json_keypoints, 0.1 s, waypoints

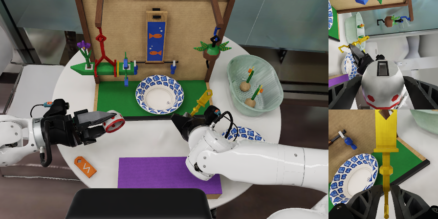R 436 -160 116, 81 -9 -58, -39 -83 -41, 8. L 345 69 254, 27 -96 -4, -8 -7 99, 52. Camera 3 -3 847, 53 -8 -84, -6 -100 6
{"right": {"points": [339.2, -148.3, 185.9, 441.8, -147.8, 122.2, 430.9, -171.3, 110.7]}, "left": {"points": [312.1, 184.8, 259.2, 341.9, 67.0, 289.7, 347.4, 71.7, 218.5]}}

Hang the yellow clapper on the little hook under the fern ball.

{"right": {"points": [327.1, -154.7, 182.2, 434.3, -151.5, 127.5, 429.1, -169.2, 119.8]}, "left": {"points": [312.2, 184.8, 258.7, 343.5, 68.4, 268.7, 345.9, 70.4, 238.8]}}
